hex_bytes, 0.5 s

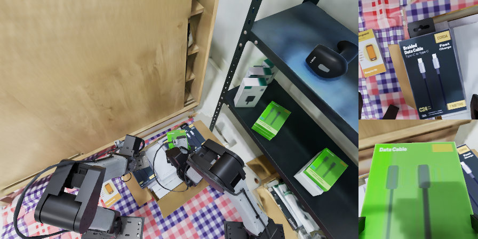R 16 928 360, -12 62 78, 98 -2 17, 88. L -192 871 262, -11 95 28, 94 1 35, 98. Camera 1226, 2 87 49, 100 -2 0

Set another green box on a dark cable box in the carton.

7897E98E480F80C7FD520800800800800800800000
